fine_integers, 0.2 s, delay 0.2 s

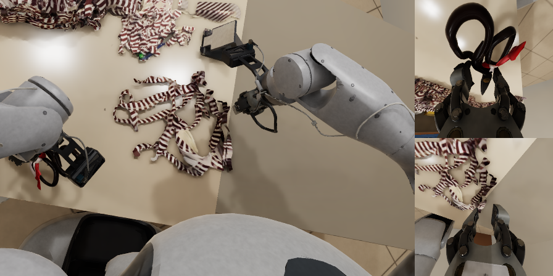R 410 -121 124, -1 2 -100, 57 -82 -2, 30. L 221 289 81, 0 0 -100, -90 43 0, 43. Camera 105 224 861, 26 -33 -91, 15 -91 38
40959,-12117,12396,-29778,-9322,-14,3025,22064,28862,8147,-16691,26589,68,4274

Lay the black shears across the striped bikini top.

41289,-12949,12496,-29908,-9245,-114,2958,22067,28858,8156,-16687,26574,59,0
